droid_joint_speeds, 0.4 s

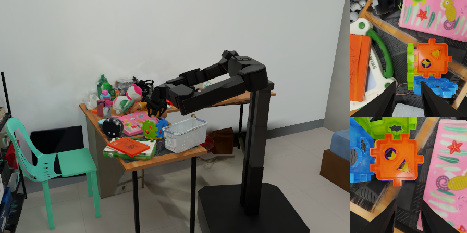R joints -49 51 61 -90 -64 16 59, 471 -238 108, 29 34 -89, 76 -65 -1, 34. L joints 73 -8 -87 82 73 34 -65, 517 -79 171, 32 -25 -91, -63 -77 -2, 36. Camera 573 1720 809, -10 -93 -34, -99 11 0

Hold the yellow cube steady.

[0.00, 0.00, 0.00, 0.01, 0.00, 0.00, 0.00, 0.66, 0.00, 0.00, 0.00, 0.01, 0.00, 0.01, 0.00, 0.62]
